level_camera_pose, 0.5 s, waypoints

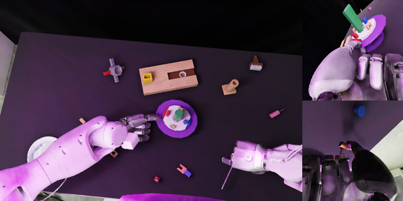R 282 903 27, 3 100 5, 88 0 -48, 13, tips -43 -84 195, -41 -106 196, -24 -78 97, -4 -79 90, 16 -86 80. L 30 903 176, 98 4 19, -3 100 -7, 2, tips -37 94 188, -38 103 188, -24 82 99, -5 83 92, 16 87 82. Camera 953, 0 97 26, 100 0 0
R570726257503600505588500452013t500500500i500500500m500500500r500500500l500500500 L507726294598504519497600493002t500500500i500500500m500500500r500500500l500500500

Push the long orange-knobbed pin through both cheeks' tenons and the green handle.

R571726257503600505588500452000 L507726296600504508497600494000
